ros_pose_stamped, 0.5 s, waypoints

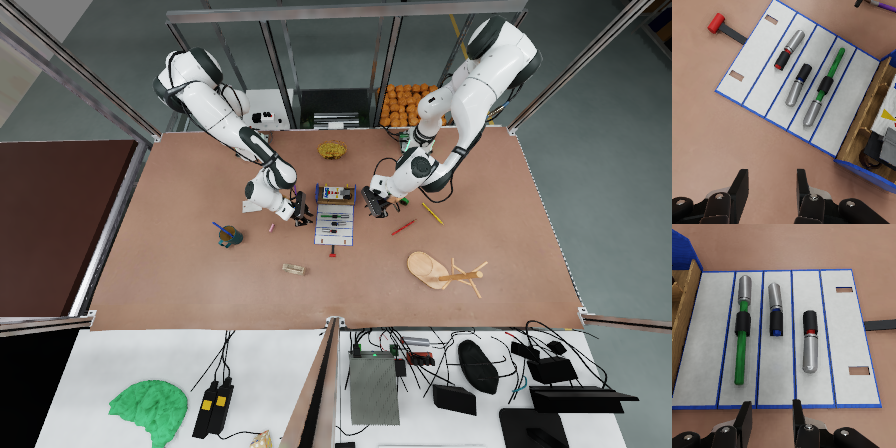R 487 -117 81, 2 57 -82, 100 -4 -1, 34. L 492 173 198, -2 -32 -95, -90 -41 16, 39. Camera 859 38 1039, -33 -2 -94, 0 100 -2
right_pose: {position: {x: 0.4867, y: -0.1169, z: 0.0806}, orientation: {x: -0.691, y: -0.659, z: -0.213, w: 0.209}}
right_gripper: {position: 0.0342}
left_pose: {position: {x: 0.4921, y: 0.1734, z: 0.1976}, orientation: {x: 0.836, y: -0.523, z: 0.079, w: 0.143}}
left_gripper: {position: 0.0394}

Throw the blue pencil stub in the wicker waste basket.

right_pose: {position: {x: 0.4855, y: -0.1179, z: 0.0835}, orientation: {x: -0.690, y: -0.658, z: -0.216, w: 0.209}}
right_gripper: {position: 0.0343}
left_pose: {position: {x: 0.4889, y: 0.1570, z: 0.1364}, orientation: {x: 0.738, y: -0.627, z: 0.151, w: 0.198}}
left_gripper: {position: 0.0336}
